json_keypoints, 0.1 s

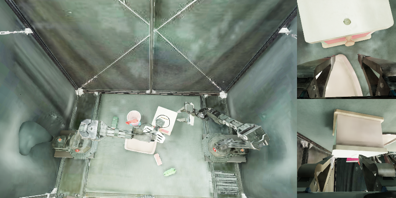R 194 -197 130, 9 81 -58, -99 11 0, 51. L 79 -49 88, 36 -28 -89, -53 -85 5, 43. Camera -221 -1 1237, 44 1 -90, 3 -100 0
{"right": {"points": [183.5, -294.2, 199.9, 229.5, -200.9, 130.3, 159.1, -193.2, 130.2]}, "left": {"points": [35.1, -15.9, 194.6, 61.9, -75.7, 89.3, 95.1, -22.8, 86.3]}}

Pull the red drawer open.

{"right": {"points": [183.6, -294.1, 200.1, 229.7, -200.8, 130.5, 159.3, -192.9, 130.5]}, "left": {"points": [32.2, -31.6, 197.9, 68.2, -88.5, 93.9, 96.5, -33.6, 92.0]}}
